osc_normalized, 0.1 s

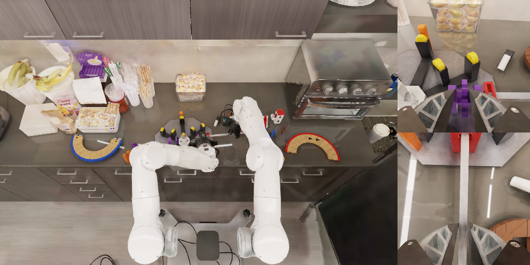R 590 -136 56, 3 18 -98, 99 13 6, 10. L 566 23 67, 81 11 -57, 13 -99 -1, 18. Camera -111 26 1234, 51 1 -86, 1 -100 -1

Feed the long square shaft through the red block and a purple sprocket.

[0.000, 0.000, 0.000, 0.000, 0.000, 0.000, 0.84, -0.002, -0.002, -0.006, -0.005, 0.006, -0.007, 0.69]
